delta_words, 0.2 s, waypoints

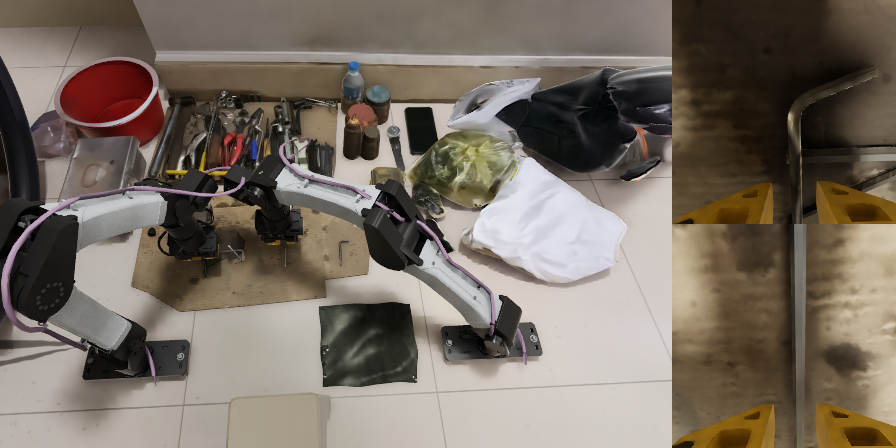R -115 828 426, 0 100 1, 100 0 5, 18. L -295 835 391, 1 100 4, 99 -2 10, 19. Camera 863, 1 87 49, 100 -1 0

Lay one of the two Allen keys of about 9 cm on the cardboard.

R left 7 up 38 away 3 tipaway 2 tipleft 5 open 1 L left 1 down 7 near 2 tipnear 1 ccw 1 open 1
